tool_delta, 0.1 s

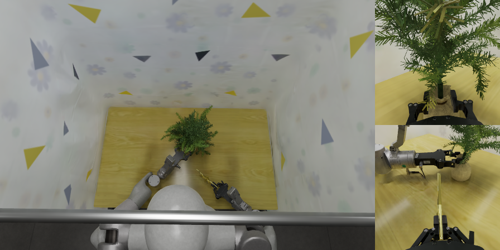R 140 1240 138, -72 31 63, 66 0 75, 5. L 4 1254 343, 67 0 74, 74 0 -67, 36. Camera 1331, 0 93 35, 100 0 0

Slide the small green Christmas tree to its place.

R500500500500500500495 L501500519500500500500
